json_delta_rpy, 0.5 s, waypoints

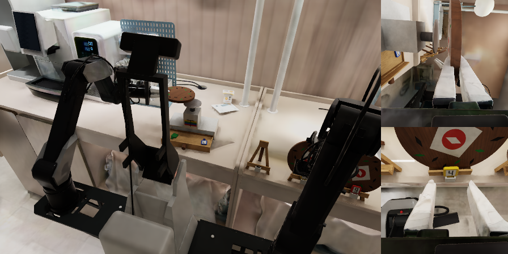R 288 -395 85, 63 -4 -78, -6 -100 0, 42. L 465 171 195, 33 -94 -9, 6 -7 100, 11. Camera -317 -201 652, 76 26 -59, 32 -95 0

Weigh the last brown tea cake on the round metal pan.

{"left": {"position": {"x": 13.2, "y": -54.0, "z": -12.3}, "rotation": {"roll": -1.0, "pitch": -2.3, "yaw": -8.1}, "grip": 0.00}}
